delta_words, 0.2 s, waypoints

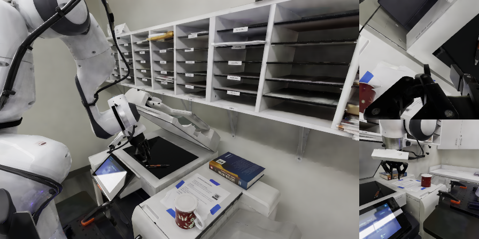R -164 480 749, 33 94 2, 10 -6 99, 35. Camera 616, 0 34 94, 100 1 0

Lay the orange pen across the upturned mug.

R right 8 down 26 away 56 tipnear 2 ccw 1 tipright 5 open 1
